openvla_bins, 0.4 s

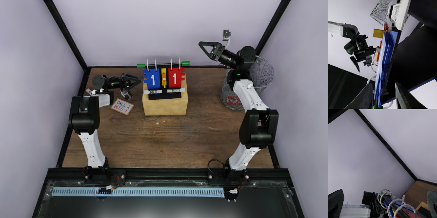R 165 -276 776, -87 -49 9, 24 -26 93, 93. L -125 -143 906, 100 -10 1, -6 -45 89, 23. Camera 959, -1 -52 -86

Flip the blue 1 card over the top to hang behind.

128 128 128 128 128 128 255 138 128 127 128 131 134 65
